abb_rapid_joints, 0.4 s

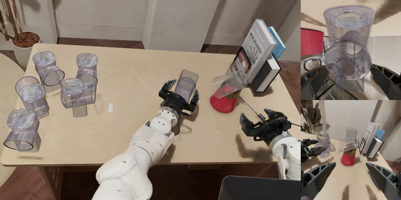R joints -97 -69 98 -114 6 37 15, 521 -264 168, 92 13 -37, 21 -96 18, 85. L joints 45 -94 -35 -24 141 29 0, 680 -48 98, 91 -42 3, 42 91 -1, 83. Camera -27 188 851, 63 -10 -77, 2 -99 14
T_ROB_R: MoveAbsJ [-97.0,-69.4,97.7,-114.1,5.9,36.8,15.0], vmax, fine, tool0;
T_ROB_R: g_MoveTo 84.8;
T_ROB_L: MoveAbsJ [45.2,-94.3,-34.6,-23.6,140.6,29.3,-0.4], vmax, fine, tool0;
T_ROB_L: g_MoveTo 83.3;

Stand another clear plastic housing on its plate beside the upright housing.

T_ROB_L: MoveAbsJ [53.9,-80.2,-33.0,-53.5,142.7,19.1,-10.4], vmax, fine, tool0;
T_ROB_L: g_MoveTo 84.4;
